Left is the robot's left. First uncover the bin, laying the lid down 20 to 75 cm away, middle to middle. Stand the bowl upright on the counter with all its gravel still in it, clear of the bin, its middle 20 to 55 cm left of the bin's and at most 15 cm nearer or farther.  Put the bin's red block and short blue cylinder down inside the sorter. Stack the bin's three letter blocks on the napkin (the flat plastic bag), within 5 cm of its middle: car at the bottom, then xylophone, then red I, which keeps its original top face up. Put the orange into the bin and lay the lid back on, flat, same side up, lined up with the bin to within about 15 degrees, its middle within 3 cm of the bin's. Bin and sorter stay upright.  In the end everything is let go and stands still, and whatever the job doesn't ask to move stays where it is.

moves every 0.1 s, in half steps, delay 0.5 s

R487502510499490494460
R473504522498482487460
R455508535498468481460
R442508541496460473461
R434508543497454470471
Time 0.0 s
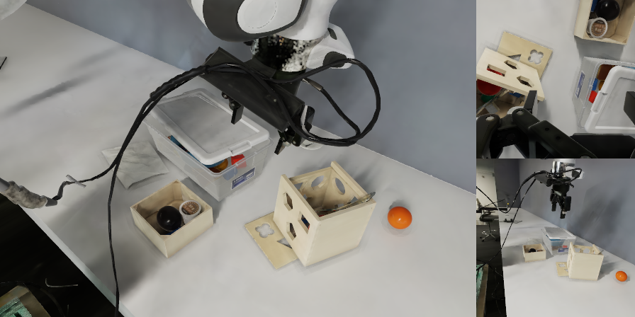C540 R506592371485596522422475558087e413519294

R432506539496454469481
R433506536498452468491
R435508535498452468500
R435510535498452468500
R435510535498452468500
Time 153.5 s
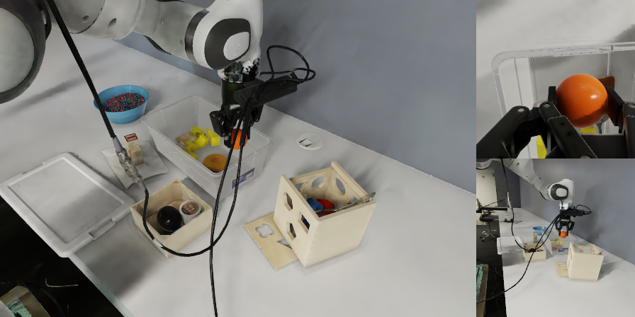C540 R495635422496600499422497438052e430530332

R502558504503498492490
R503552505504498494490
R501538506504498494490
R501532506504498494490
R501526506504498494490
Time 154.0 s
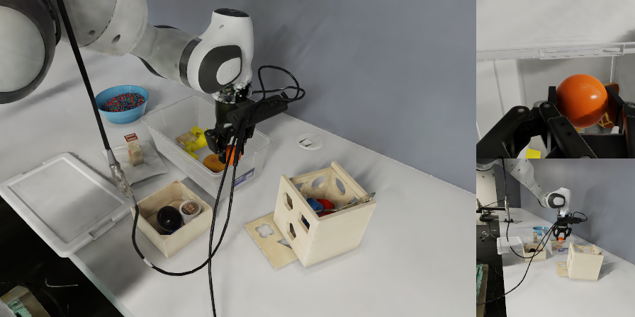C540 R493647421497600499423497437052e430531334

R501522506505498496490
R498516505505498496490
R498516505505498496490
R498516505505498496490
R499514507505498496490
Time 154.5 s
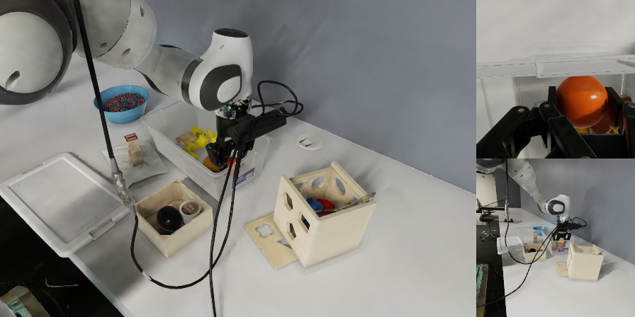C540 R494656421498600498423497437052e432533337

R499512507505498496490
R499512507505498496490
R499510507505498496490
R499508507505498496490
R499506507506498495490
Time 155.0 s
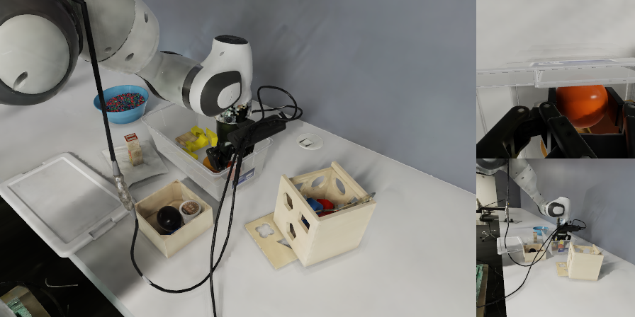C540 R494658421498600498423497437052e433534338

R499502507506498495490
R498502505505498496490
R498500505505498496490
R498500505505498496490
R497500504
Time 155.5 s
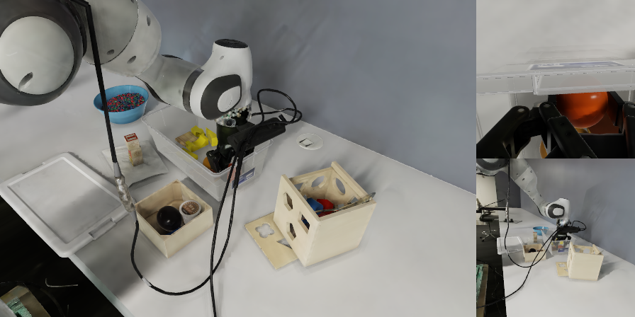C540 R494660421498600498423497437052e433535339

hold
R496496497
R498494496
R498494496
R500494496
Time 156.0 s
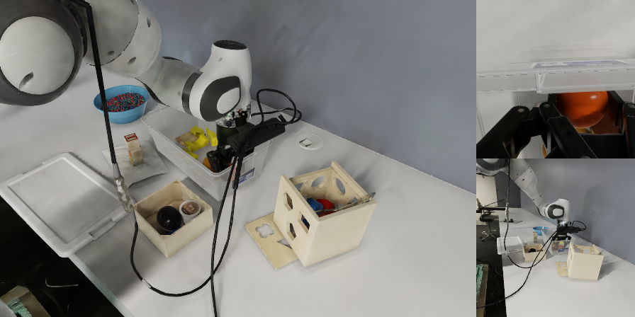C540 R494661422499600500423499436052e433535339

R500494496
R503496496
R503498496
hold
hold
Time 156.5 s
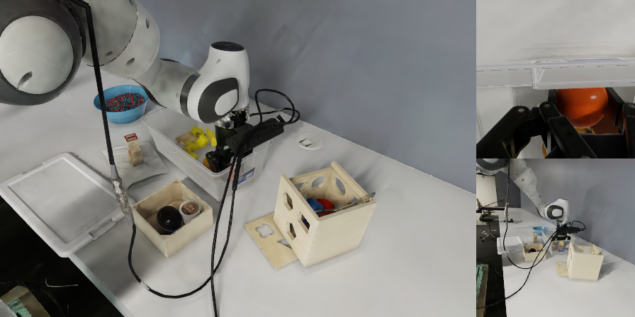C540 R493661422500600500423500436052e433535339

hold
hold
hold
hold
hold
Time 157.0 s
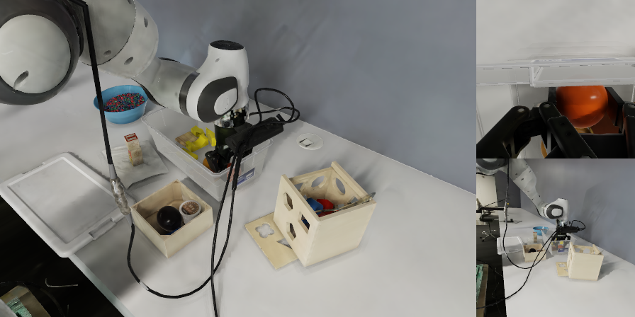C540 R493660422500600500423500436052e432534339

R498500501500500500514
R498500501500500500510
R500500500500500500510
hold
hold
hold
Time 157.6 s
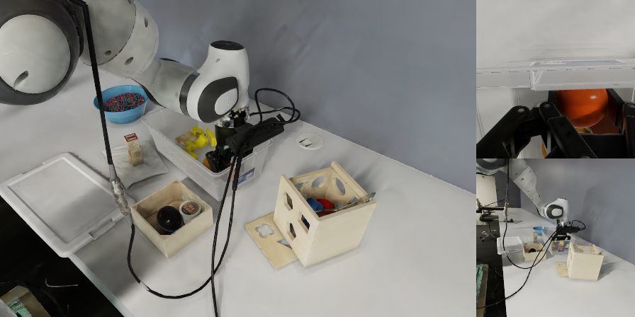C540 R494660421500600500423500436052e432534339

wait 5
R500472500
R500442500
R500412500
R497390499
R497380499
R497380499
R473402486499500498478
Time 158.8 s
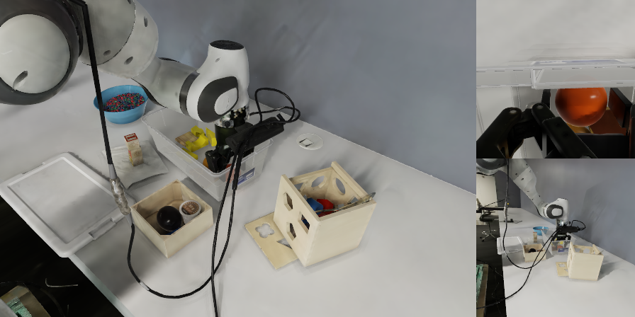C540 R494657422501600501423501436062e431533336

R451426477500500496478
R440450471500500496481
R424470461500500496492
R414478455501498493500
R408482451503498492500
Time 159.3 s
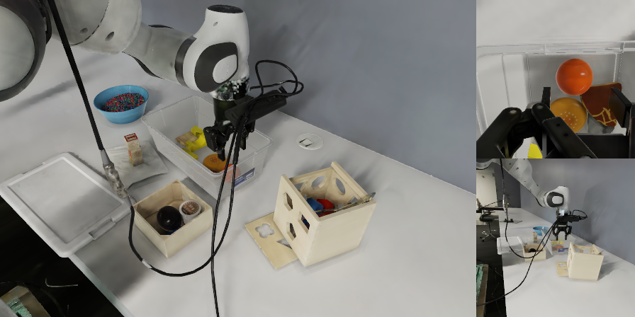C540 R494638422501600502424502435058e428528330

R428486461506500493500
R426488462507500492500
R426488460506500490500
R416488458506498488500
R431490466506498490500
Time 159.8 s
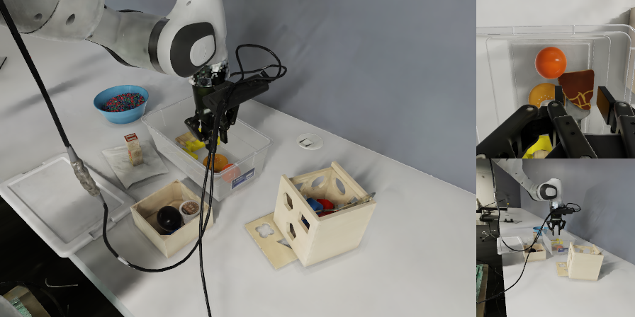C540 R480632416505600501425505434039e420523319

R428488466506498490500
R427488464508498489500
R419488461508498489500
R436488468507500492500
R433488466507500492500
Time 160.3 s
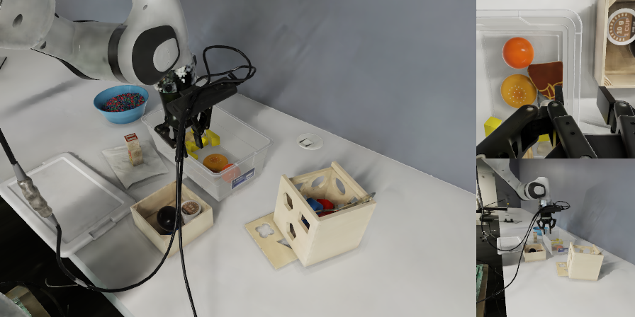C540 R468631410510599503426509433039e414520308

R430488465508500489500
R422488462508498489500
R435488471508498489500
R434488469508498489500
R433488466508500489500
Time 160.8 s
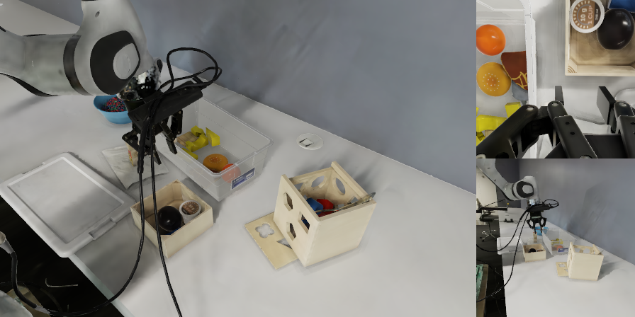C540 R455630403514599505427514433039e408519296

R423488464508500489500
R438488472506500490500
R436488468508498489500
R433488466508498489500
R423488459507498488500
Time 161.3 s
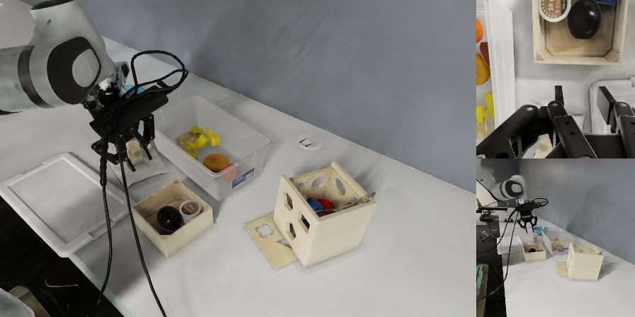C540 R442629397519598507429519432039e403520285

R438488468506500490500
R436488464505500491500
R433488461505502491500
R420490458505500491500
R433490466504502494500
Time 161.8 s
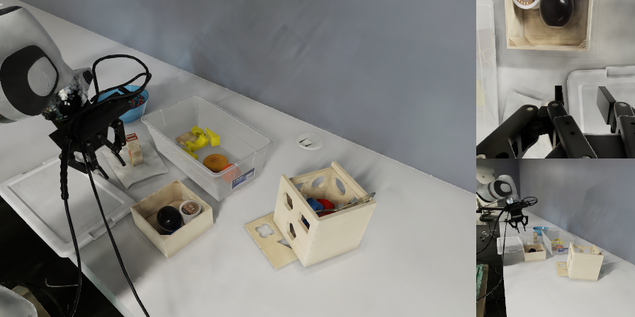C540 R428629392524596511432525431039e399523274

R429490463504500494500
R426490462504502494500
R414492459503500492500
R431492466504502494500
R428492466504500494500
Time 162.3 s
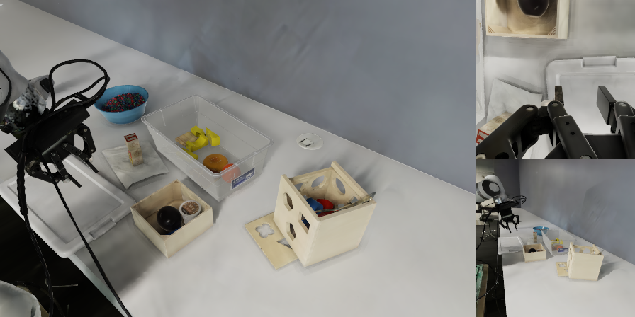C540 R415629386530594514435531431039e398527264

R426494465504500494500
R415494461503500492500
R429494467504502494500
R426496466504502494500
R420496467502502495500
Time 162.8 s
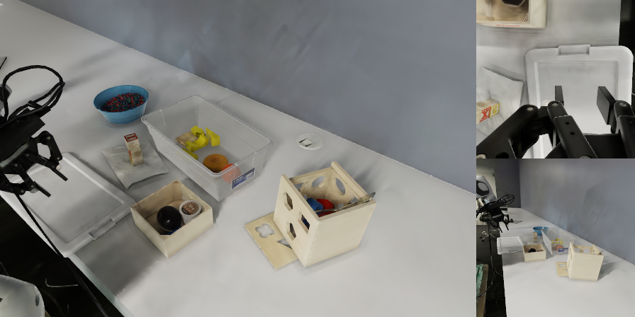C540 R402629380534592517437536431039e398531257

R409498463501500493500
R424496470
R425502478500500496500
R431510484498502496500
R431516486498502496500
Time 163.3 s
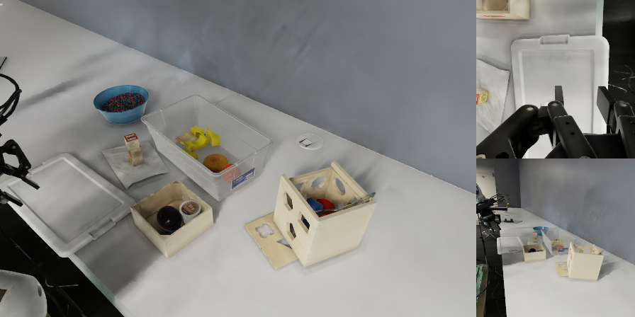C540 R390630374539590520440541432039e400533253

R432518488
R440516491
R453516500494502501500
R465518506495502503500
R472518511495502503500
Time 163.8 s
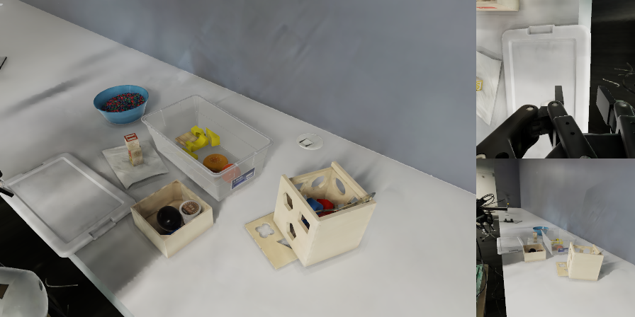C540 R380631370543587524443547433039e400533253

R476518516
R478518519
R479518521
R479514521
R480508518
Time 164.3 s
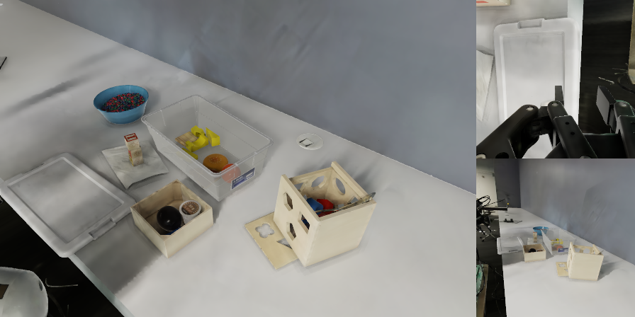C540 R375634369544587523443547432039e398531256

R481502516
R480500514
R480498514
R483498510
R488500508
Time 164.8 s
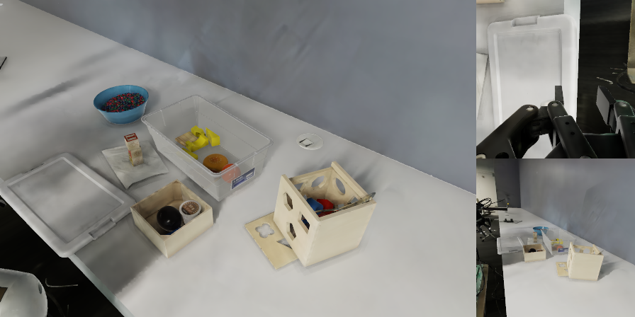C540 R375637370544587522443546432039e396530259

R495500503
hold
hold
hold
hold
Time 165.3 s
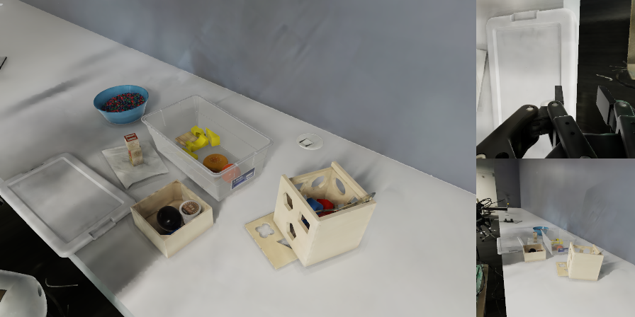C540 R373637372543587522443546432039e395529261

hold
hold
hold
hold
hold
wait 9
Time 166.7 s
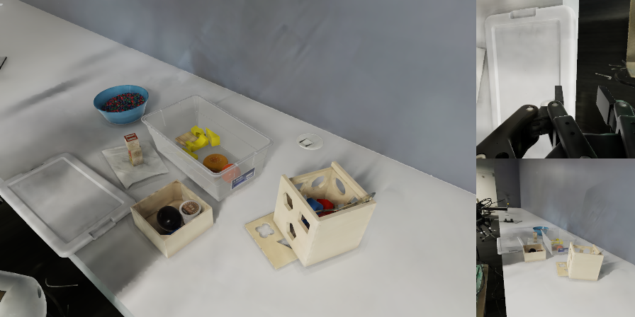C540 R373637372543587522442545432039e394529262

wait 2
R495520518503496505500
R491540537507494510500
R487562557512490516500
R488578568514488520500
R488570554510492517500
R492574548507494514500
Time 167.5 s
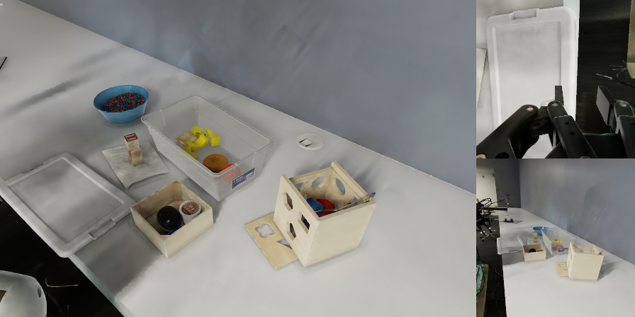C540 R373637372543587522443546432039e394529263

R491574546506494513500
R491560537502496510500
R497560530500498509500
R498556528497500508500
R497552526499500507500
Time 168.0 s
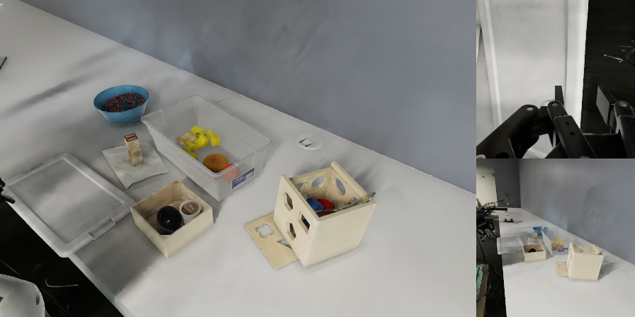C540 R372647381534588533443547433039e391527269

R495548522499500507500
R492540521499500507500
R489530519499500507500
R486524518499500507500
R486520518499500507500
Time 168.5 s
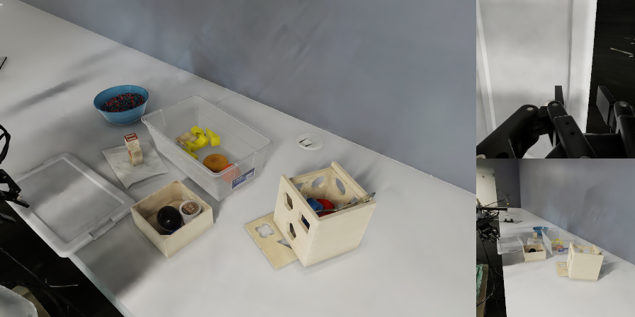C540 R374656386532588535444548433039e385525280

R484518518499500507500
R484516517499500507500
R484514517500500509500
R483514515500500509500
R483512515500500509500
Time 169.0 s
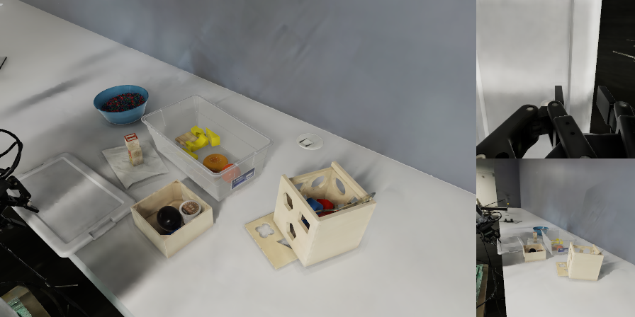C540 R376662387533588535444548432039e382524287

R483510515500500509500e509494538
R483508515500500509500e512494534
R480506514500500509500
R480504514500500509500
R480502514500500509500
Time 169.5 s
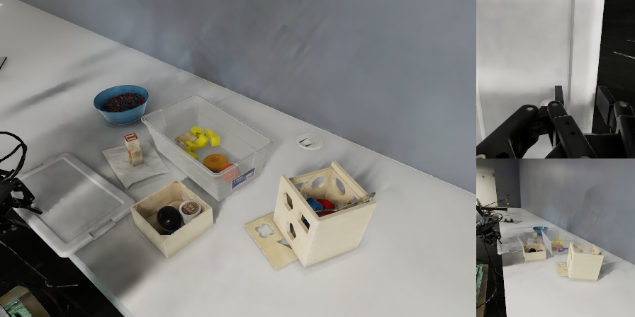C540 R377664388533588535444548432039e381524290

R482502513499500507500
R485502510501500506500
R487504506
R492502502
R497502499
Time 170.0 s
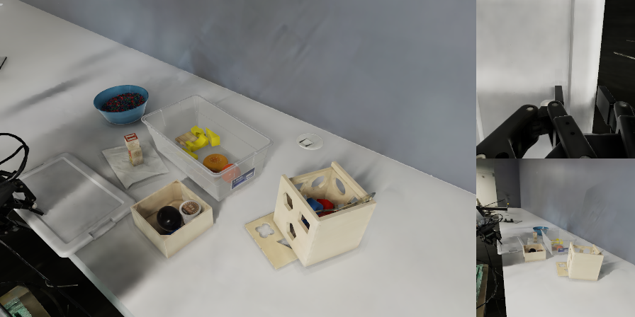C540 R376664389532588535444547432039e381524292

hold
hold
hold
R504498500
R504498500
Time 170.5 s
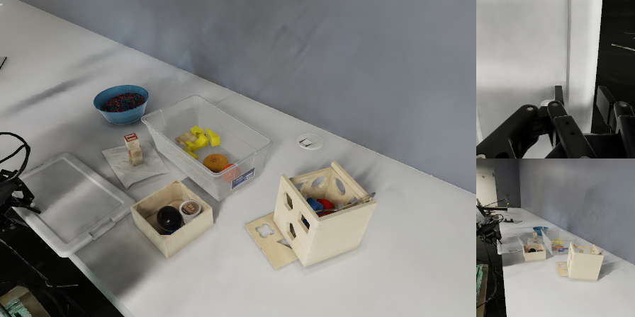C540 R374665390529589535442545432039e382524294

R504498500
R504498500
R504498500
R504498500
R504498500
R504498500
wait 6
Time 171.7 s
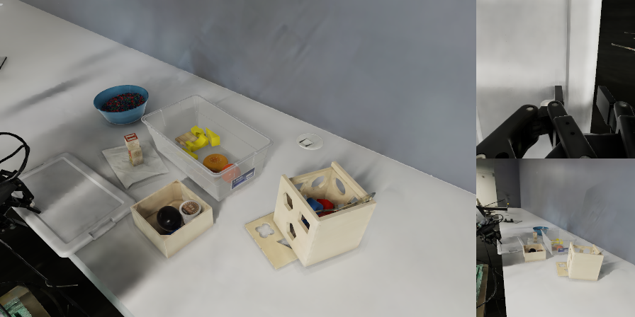C540 R374665390530589535442546432039e381524294

R498500501498500501460
R498500501498500501460
R497500499498500501463
R497500499498500501471
R497500499498500501471
R497500499498500501471
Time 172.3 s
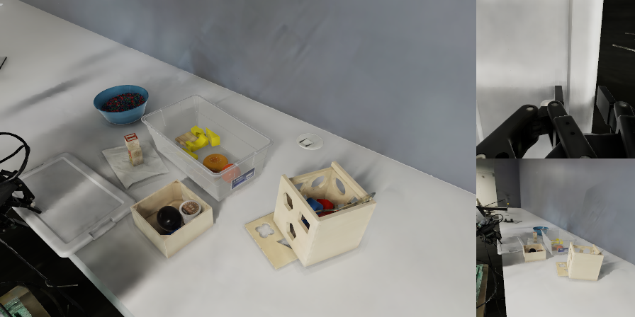C540 R375665390530589535442546433033e381524294

hold
R496502497
R497502499
R499502498
hold
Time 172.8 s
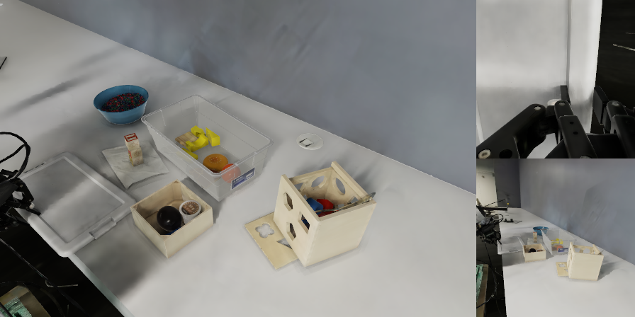C540 R375664390530589535442546433029e382524294

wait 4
R499472498
R500442500
R512402506
R524372513503502496490
R550354527506502495490
R573346536511504495490
R598358544511504495490
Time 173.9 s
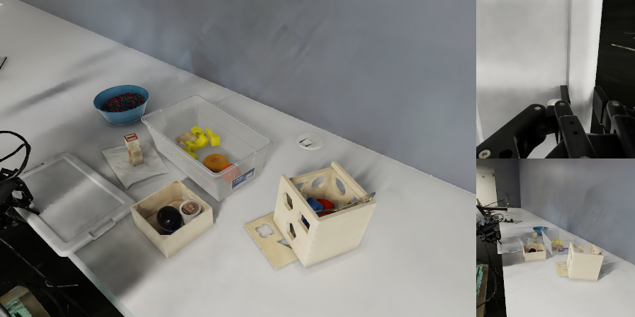C540 R374661390528590532441543432028e385523290

R618374548511504495490
R615400545508504494490
R606422540506504495490
R599434539506504495490
R576448530506502495490
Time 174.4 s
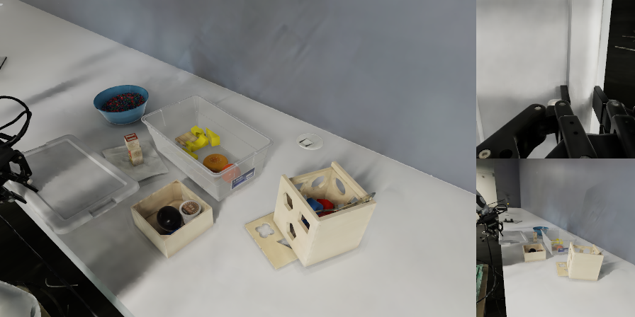C540 R384640395529591531439542433028e393523278

R579452531506502493490
R583452536506502493490
R595450541506504490490
R579456536505502491490
R581462539506502493490
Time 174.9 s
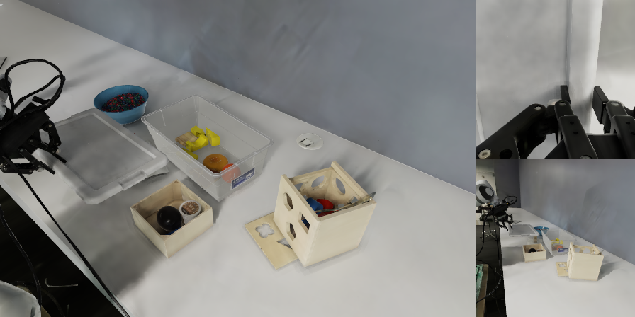C540 R400630401529591531437542435028e394524274

R582466543504502494490
R594466548506502493490
R579470544506502493490
R580472548506502495490
R581474550506500495490
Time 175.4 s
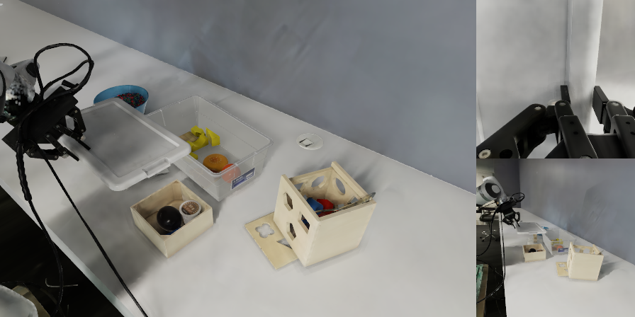C540 R414625406530590531436543436028e395523276

R592472554506500495490
R578476547506500495490
R580480548506500495490
R582482552506500493490
R593482555506502493490
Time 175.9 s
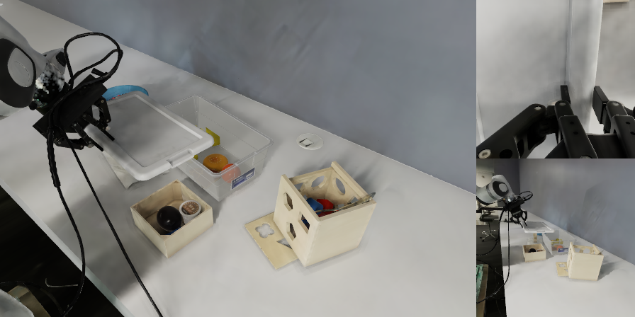C540 R426623410531590530435543437028e396522282

R579482549506500493490
R581486550506500495490
R584492551506500495490
R590494555506500495490
R576492548506500495490
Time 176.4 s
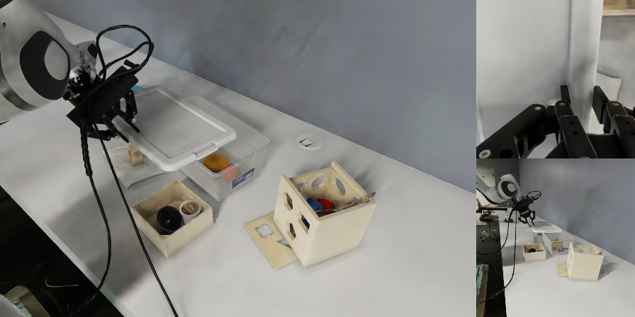C540 R440621416532590529434543438028e399520289

R560508542506500495490
R541520536506498495490
R532526529506498493490
R525524526508500494490
R519510522508502494490
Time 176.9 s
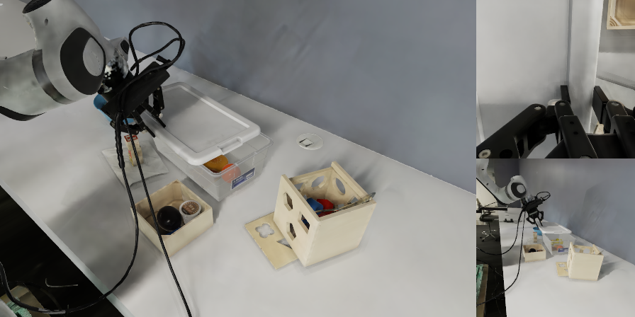C540 R454623422532590528433543440028e404519299

R512504521509502496490
R507498519509502496490
R506498517509502496490
R506500517509502496490
R505502515509502496490
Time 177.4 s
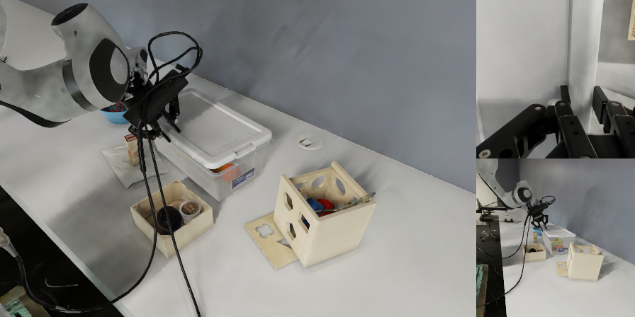C540 R459630424532591528434542438028e408520306

R505502515509502496490
R505498515509502496490
R503496512509502496490
R502492510507502497490
R502490510507502497490
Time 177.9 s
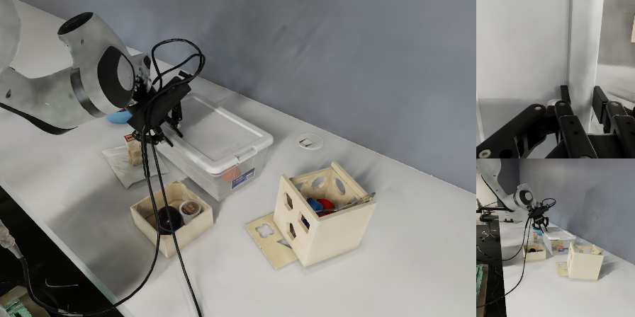C540 R459633425532591527434542438028e410520309

R502490508507502497490
R502490508507502497490
R502490508507502497490
R501490506505502497490
R501492502
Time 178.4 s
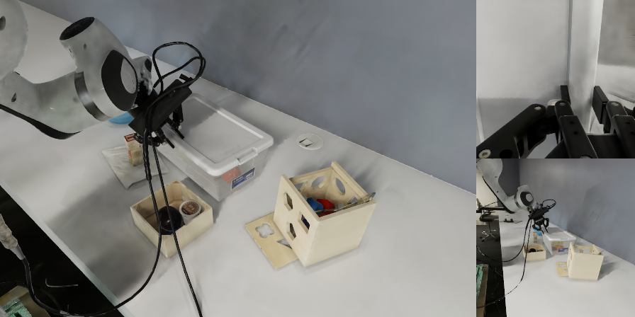C540 R460634425533590528434543439028e411520310

R500494500
R501496497
R501496497
R501496497
R499496498
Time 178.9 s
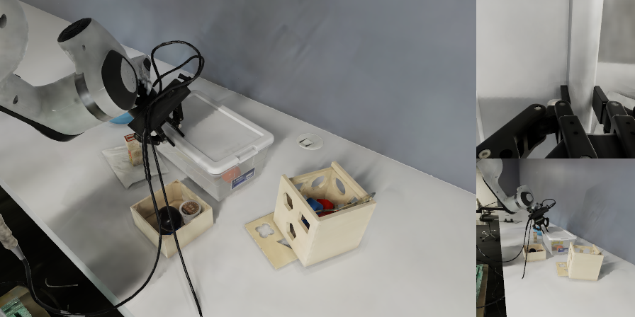C540 R460634427534589531434546441028e410520310

R499496498
R499496498
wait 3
R498502496
R498502496
R500502496
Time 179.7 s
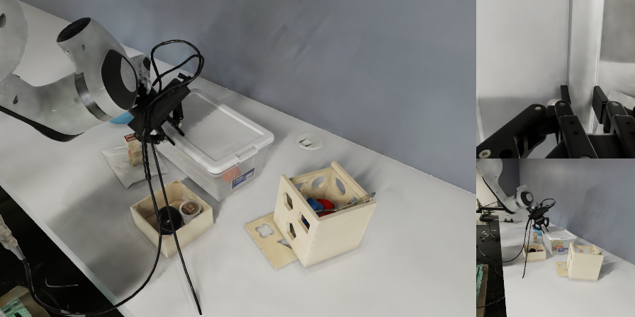C540 R460633427535588531434547441028e410520310

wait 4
R503504501
R503510501499500498490
R503516501500500496490
R504524503
R503528505
R500530509
R499528512
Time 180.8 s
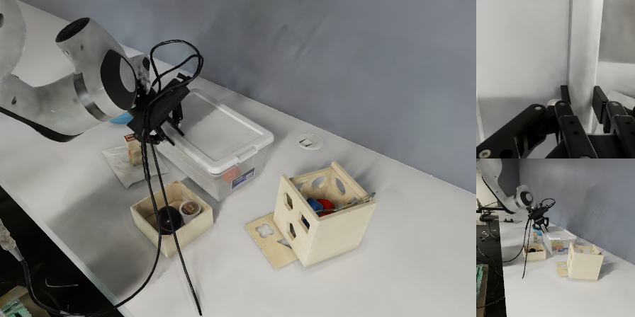C540 R460633426535588531434547441028e410520310

R500526513
R500522513
R500520513
R499518512
R499518512
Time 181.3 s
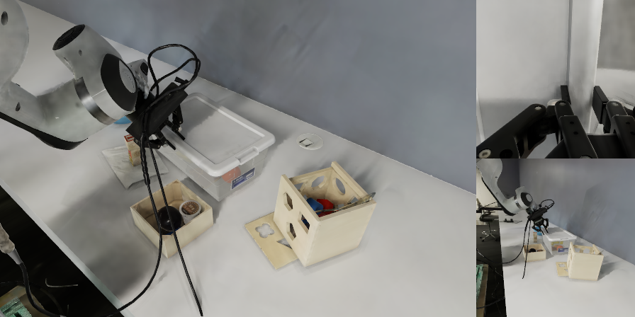C540 R460636425538588530436548441028e410520310

R499518512502498504514
R499518512502498504514
R499516512499498503514
R498510510499498503507
R500502509
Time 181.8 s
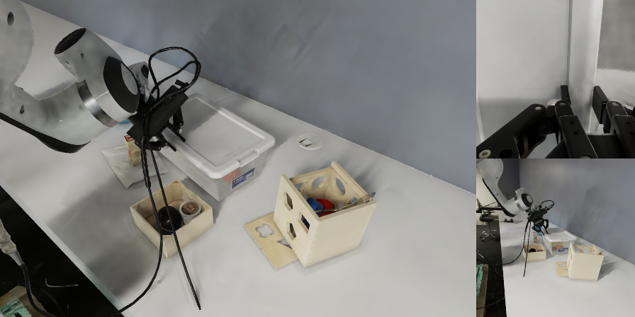C540 R460637425538587531436549441028e411520311

R502496508
R503494505
R501496502
hold
hold
